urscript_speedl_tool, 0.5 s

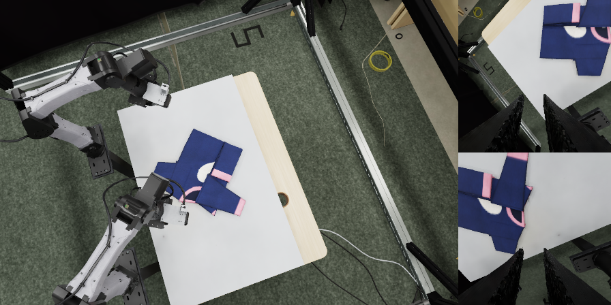R -196 1041 65, 20 98 3, -17 6 -98, 33. L -236 982 426, 35 94 3, -33 15 -93, 32. Camera 1218, 0 97 24, 100 0 0

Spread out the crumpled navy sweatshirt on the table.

speedl(in_tool([-0.086, -0.066, 0.056, -0.05, -0.13, 0.23]), a=5) # right
rq_move(167) # right
speedl(in_tool([0.012, 0.008, 0.042, -0.09, -0.05, 0.35]), a=5) # left
rq_move(169) # left
